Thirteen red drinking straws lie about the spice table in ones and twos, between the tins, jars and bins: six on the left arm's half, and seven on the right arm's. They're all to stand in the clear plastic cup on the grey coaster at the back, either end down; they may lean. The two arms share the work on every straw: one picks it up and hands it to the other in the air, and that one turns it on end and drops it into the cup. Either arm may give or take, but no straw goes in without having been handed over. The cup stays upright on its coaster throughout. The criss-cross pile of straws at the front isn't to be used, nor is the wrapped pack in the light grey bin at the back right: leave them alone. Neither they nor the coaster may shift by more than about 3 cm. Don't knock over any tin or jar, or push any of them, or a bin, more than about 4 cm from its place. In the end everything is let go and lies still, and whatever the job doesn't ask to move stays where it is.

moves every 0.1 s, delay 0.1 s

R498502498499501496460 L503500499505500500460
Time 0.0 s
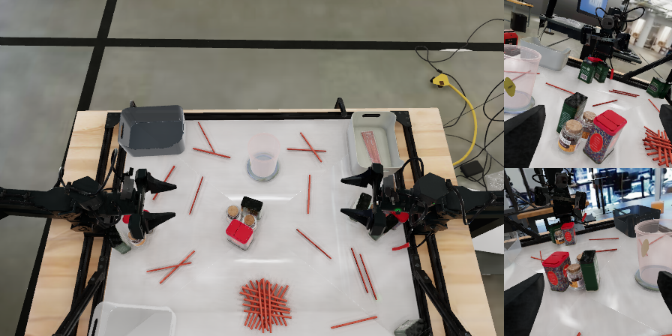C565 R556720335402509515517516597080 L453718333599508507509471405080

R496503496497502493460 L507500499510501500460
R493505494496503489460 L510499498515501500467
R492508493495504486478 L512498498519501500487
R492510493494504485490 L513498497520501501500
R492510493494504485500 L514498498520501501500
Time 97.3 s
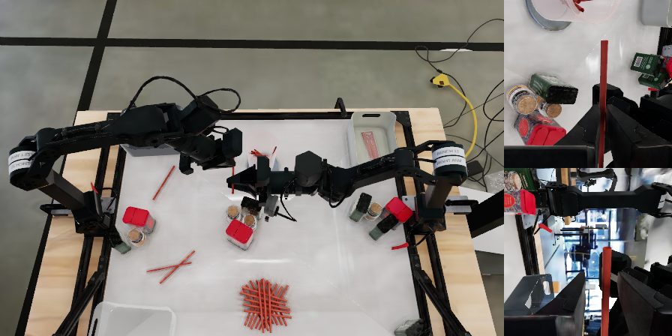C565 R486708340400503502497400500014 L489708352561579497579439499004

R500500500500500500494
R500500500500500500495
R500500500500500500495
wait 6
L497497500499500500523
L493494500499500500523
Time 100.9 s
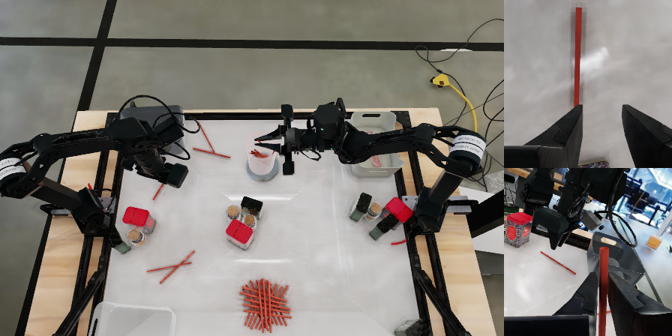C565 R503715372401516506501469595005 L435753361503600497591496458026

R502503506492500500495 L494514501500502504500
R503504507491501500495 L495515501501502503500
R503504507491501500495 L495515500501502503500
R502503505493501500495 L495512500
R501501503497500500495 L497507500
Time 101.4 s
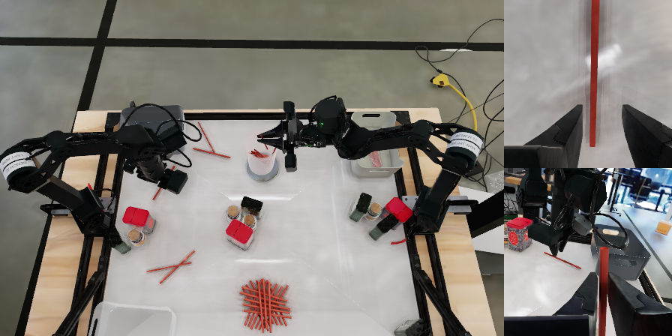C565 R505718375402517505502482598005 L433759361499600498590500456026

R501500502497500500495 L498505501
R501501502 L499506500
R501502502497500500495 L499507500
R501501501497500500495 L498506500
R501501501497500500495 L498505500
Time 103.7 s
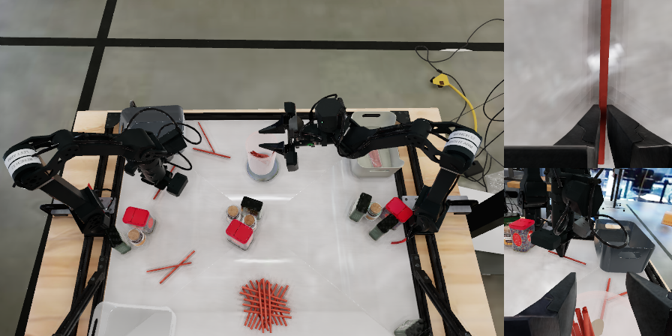C565 R505719375402518505502483598033 L433761361498600498589501454004

R490497484519498502500 L512468498499496495497
R493498488513499501500 L511476499499497496497
R493498489512499501500 L513477497499497495497
R492499486514499501500 L517473496498495492497
R492498486513499501500 L516476496498496493497
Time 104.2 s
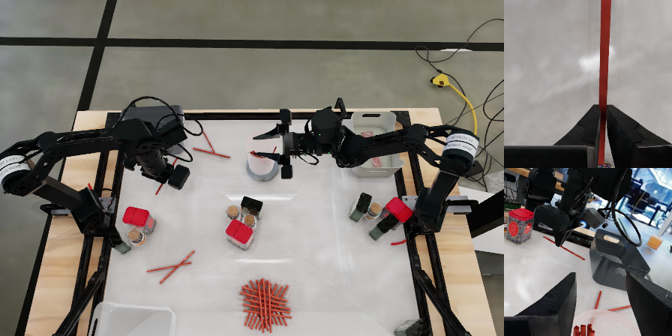C565 R501718368401514506499458591033 L439747360506600496591493460004

R492499486514499501500 L517477496498496493497
R491499486515499501500 L521474495499495492497
R493500487514499501500 L518478496499495493497
R493500487513499501500 L519479495498495493497
R491500486515499501500 L522475495498495492497
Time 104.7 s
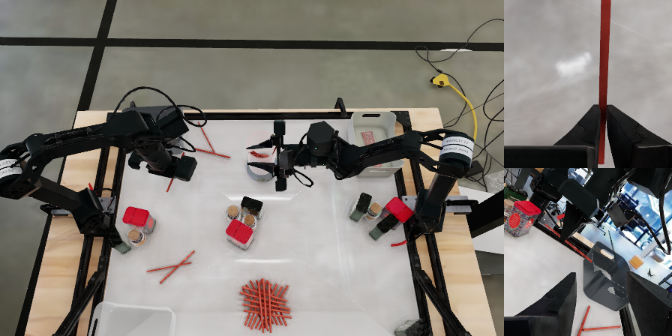C565 R497717362401511506498438578033 L448737358518598495593481468004

R492499487513499500500 L520478495498496493497
R491499486514499501500 L520480495498496493497
R490498485516499501500 L524477494498495492497
R492499487513499501500 L520480495499495493497
R491499486513499501500 L521481495498495492497
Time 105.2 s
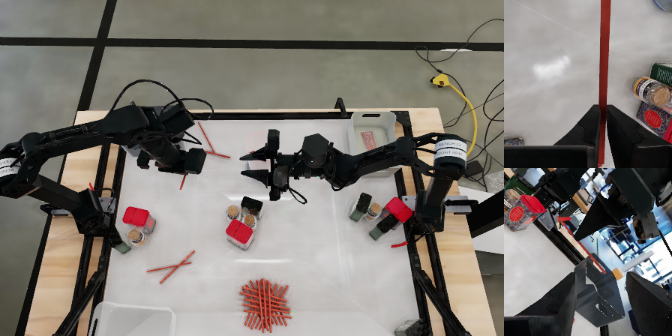C565 R493717355401509506496421561033 L458727355530595494592469476004

R490499482516498501500 L524479494498495491497
R492498486514499501500 L519483496498496493497
R491497486514499501500 L520484496498495493497
R488496483516499501500 L523482495498495492497
R491496486513498501500 L518486495498496494497
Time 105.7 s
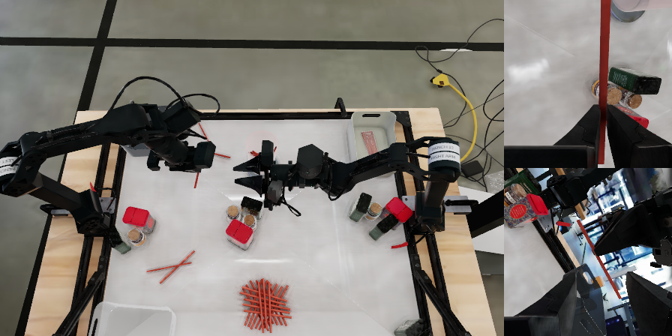C565 R488716348400507505496408540033 L468719353543590494589457484004

R490492488513498501500 L516487496498496493497
R488487487517499501500 L518486496498495491497
R484484486521498502500 L521483494498493489497
R483486491521498502500 L520484495497493489497
R485487497514499501500 L515487496497495492497
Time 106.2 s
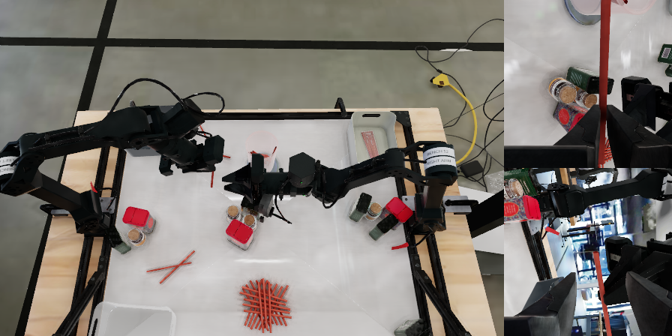C565 R482711341400504503497401511033 L478712350556583496582444494004

R487491499508499500500 L511490498499496494497
R493495500 L506494499500498497497
R497499499 L502498500
hold
hold
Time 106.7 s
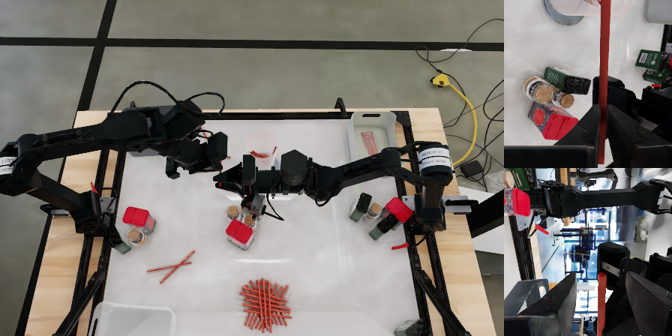C565 R478707341400503502497400500033 L482708350562578498578438500004

hold
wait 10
R501499500500500500466
R500500500500500500466
R501501501500501500479
R500500500500500500494
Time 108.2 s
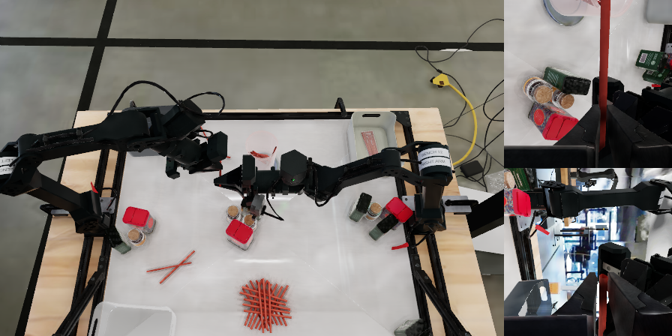C565 R478708341400503502497400500006 L482708350562578498578438499004

R500501499500500500495
R500500500500500500495
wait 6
L497496500500500500523
L493493500500500500523
R503499502497500500495 L487495507499499503518
R505499503494501500495 L484502513499497506500
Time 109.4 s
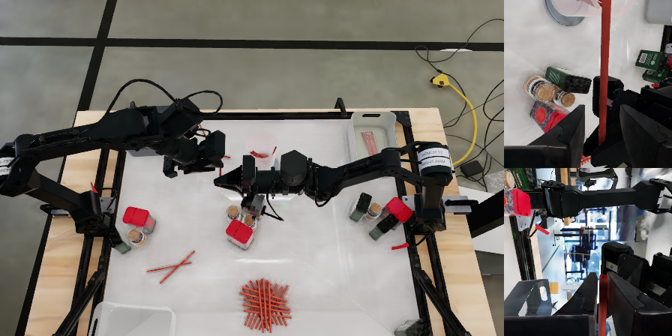C565 R478708341400503502497400501005 L479707351561579498579439500025

R511498508487501499495 L485509518498496510500
R516498513482502499495 L488515521497495512500
R518498516479502499495 L492519522497494512500
R516500517479502498495 L494520522497493512500
R515500517479501498495 L495521521497494513500
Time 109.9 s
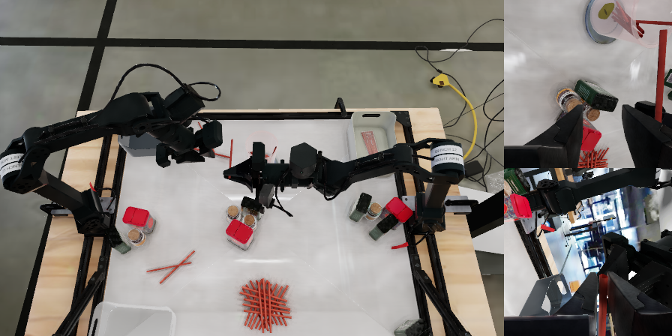C565 R485707347400506505496405530005 L474714360545589499589455510026

R515500519479501499495 L496521521497494513500
R515502519479501499495 L497522521498494512500
R514501519479502498495 L498522520498494512500
R513502519479502498495 L499521520497494512500
R512502519479502498495 L499522520497494513500
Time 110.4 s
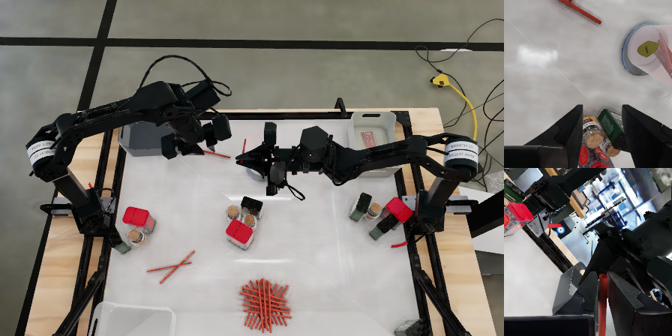C565 R492707357401510507497422563005 L472725370525597498595476520026

R512503519479502499495 L500523520497494513500
R513503520479502499495 L500523519497494513500
R512505519479501498495 L500524519497494512500
R512504519479501499495 L500523519498494512500
R512505519479502499495 L499524518497493513500
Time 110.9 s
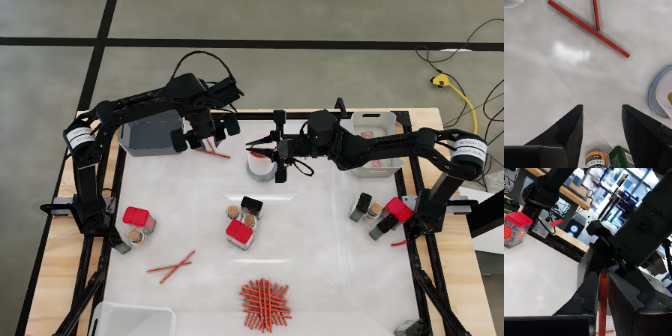C565 R498709366401514506498450587005 L472736380504600495595498531026

R511506518480502499495 L500523516497494512500
R507504511488501499495 L500515510498496507500
R506504508490500499495 L500512509499497506500
R506507507490500499495 L500512509499497507500
R506506509489501499495 L500512508499497506500
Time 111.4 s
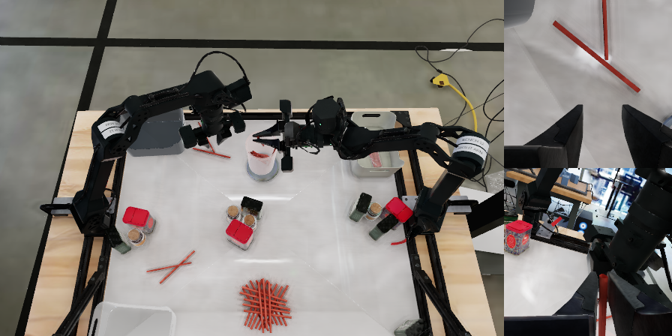C565 R502711373401516505501473596005 L472745386489599492592513537026

R505505507491501499495 L500510507499497505500
R503503504495500500495 L500506504499498503500
R502503503496500500495 L500505503499499503500
R502504502496500500495 L499505502
R502504502495500499495 L499505504500499502500
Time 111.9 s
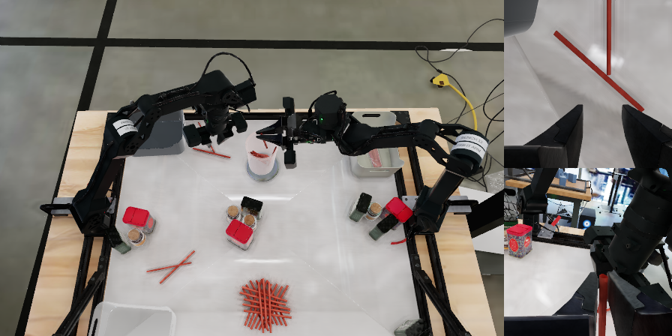C565 R504713375402517505502483599005 L472748388483598490590520540026

R502504502496500499495 L499506503500498503500
R502502502496501500495 L500504503
R502504501496501500495 L500504502499499502500
R502503501496500500495 L501505502
R501502501 L500503501
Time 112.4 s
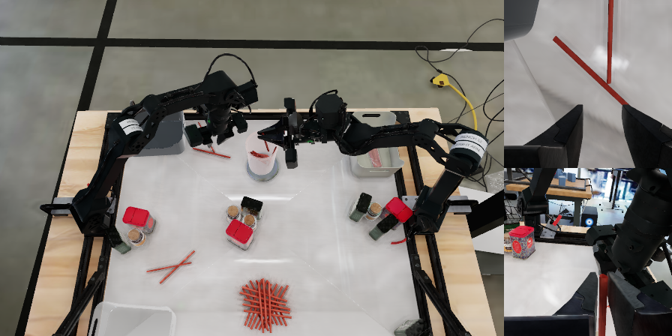C565 R505714376402518505503490599005 L472751389480597489588523541026

hold
hold
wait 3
L497500508500499501493
L494501514500499501493
L489504521
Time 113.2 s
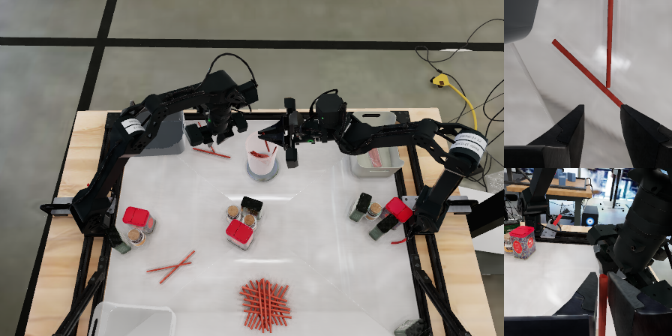C565 R505715376402518504503491600005 L471751392479597488587524542020

L486506526
L486510527
L488512523
L494509514
L496510509
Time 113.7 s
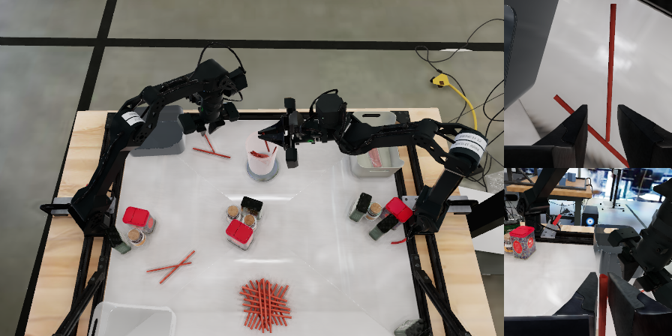C565 R505715376402518504503491600005 L465756403479597488587524542019

L497511508
L496512506
L497510506
L498505502
L499505501
